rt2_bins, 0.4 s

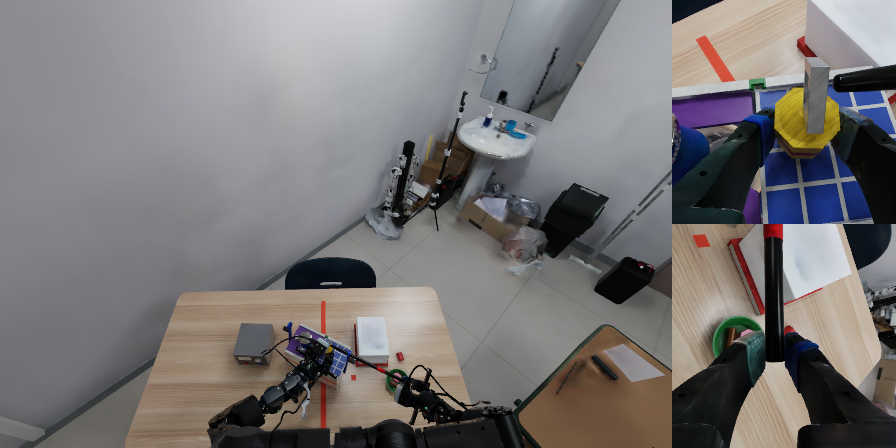R 213 -264 196, 70 36 -61, 71 -36 60, 11. L 339 -20 156, 72 -50 -49, -58 -81 -2, 34. Camera -86 -20 1222, 70 -3 -71, -3 -100 2

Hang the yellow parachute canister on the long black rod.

0 132 135 128 129 129 128 255 128 128 128 128 128 128 255
